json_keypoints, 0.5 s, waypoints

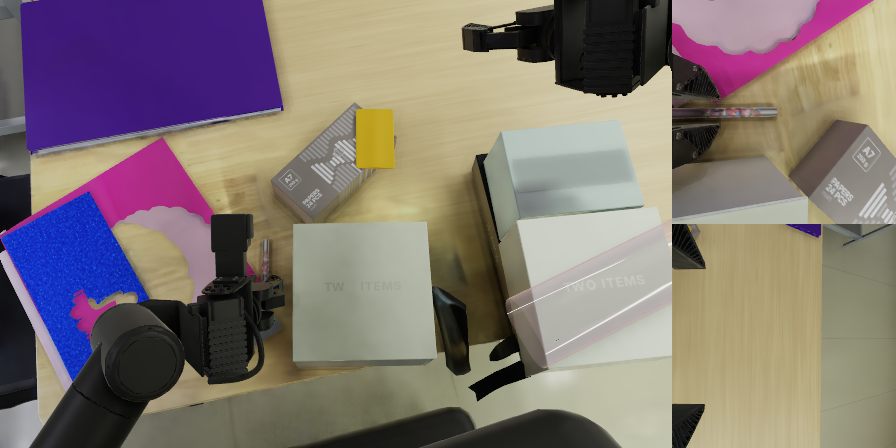R 588 -308 252, 66 0 -75, 0 -100 1, 108. L 373 84 25, 41 -15 -90, -21 -98 7, 24. Camera 154 17 880, 32 -7 -94, -21 -98 0
{"right": {"points": [509.2, -307.8, 342.5, 588.3, -244.1, 252.0, 588.5, -372.1, 252.8]}, "left": {"points": [323.4, 102.0, 132.3, 368.5, 62.7, 26.0, 377.5, 105.5, 23.1]}}

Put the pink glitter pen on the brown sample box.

{"right": {"points": [509.2, -307.8, 342.5, 588.2, -244.1, 252.0, 588.4, -372.1, 252.6]}, "left": {"points": [323.1, 101.4, 126.3, 368.1, 62.7, 19.9, 376.8, 103.8, 17.0]}}
